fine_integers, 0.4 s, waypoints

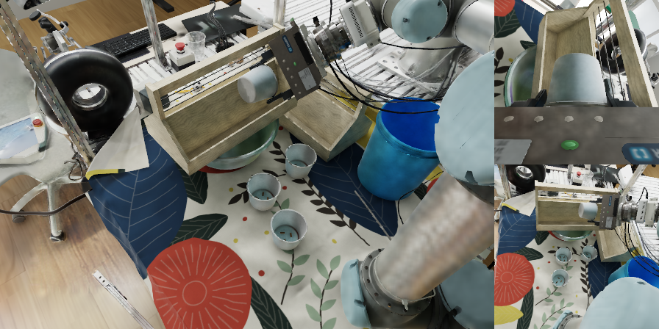R 582 -25 231, 45 70 -56, 78 0 62, 80. Camera 130 399 705, 47 -40 -79, -63 -77 1
58241,-2481,23126,-16293,-21639,-14432,7970

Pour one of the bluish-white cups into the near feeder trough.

58744,-2576,23060,-14470,-18289,-16364,3858
